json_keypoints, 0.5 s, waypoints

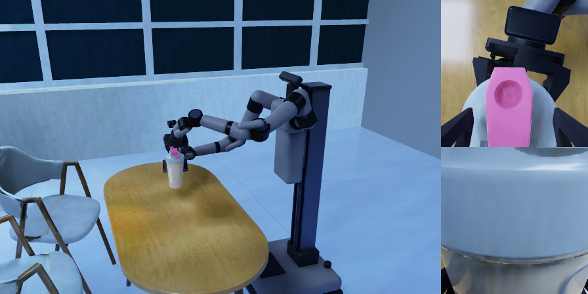R 620 -42 142, 19 98 0, 98 -19 -1, 76. L 618 -47 248, 1 -58 -82, -100 -3 1, 61. Base. Camera 942 1688 900, -29 -89 -34, -95 31 0
{"right": {"points": [597.4, -160.1, 142.7, 572.7, -33.2, 142.8, 666.8, -51.0, 141.7]}, "left": {"points": [616.6, 22.2, 345.8, 577.0, -48.2, 248.2, 658.1, -45.6, 247.1]}, "base": [0.0, 0.0, 0.000]}

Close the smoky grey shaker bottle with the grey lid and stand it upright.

{"right": {"points": [595.7, -162.5, 149.4, 598.9, -39.5, 149.1, 651.5, -52.9, 149.4]}, "left": {"points": [612.9, 59.9, 385.3, 573.3, -10.0, 287.2, 655.1, -7.7, 286.7]}}
